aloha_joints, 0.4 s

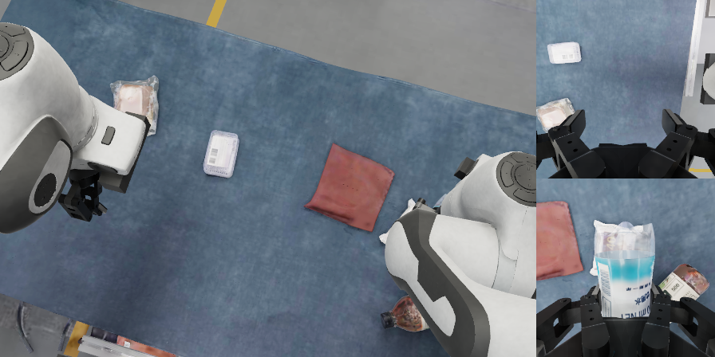R joints 24 -10 -28 -154 -9 147 -23, 412 -274 152, 3 0 -100, -33 -95 -1, 46. L joints -1 -41 0 -153 -1 112 45, 329 240 323, 1 -1 -100, -100 1 -1, 85. Camera 147 -40 1019, 32 8 -94, 25 -97 0
[-0.013, -0.723, -0.004, -2.675, -0.019, 1.957, 0.786, 1.00, 0.416, -0.168, -0.490, -2.694, -0.149, 2.569, -0.403, 0.54]

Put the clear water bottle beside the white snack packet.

[-0.013, -0.723, -0.004, -2.675, -0.019, 1.957, 0.786, 1.00, 0.393, 0.010, -0.570, -2.500, 0.009, 2.511, -0.666, 0.08]
